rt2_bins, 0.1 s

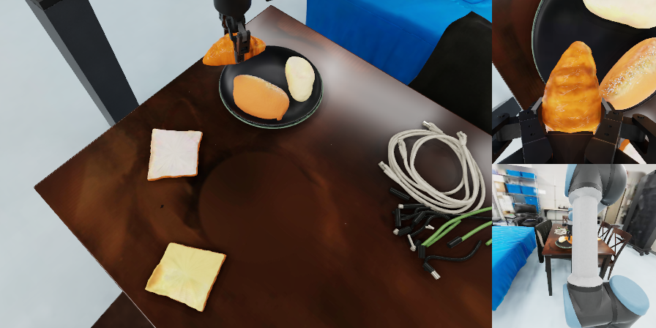R 678 113 115, 0 0 -100, 89 -46 0, 59. Camera 1078 -294 652, -30 33 -89, 75 67 0

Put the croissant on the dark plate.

0 131 136 116 128 128 136 199
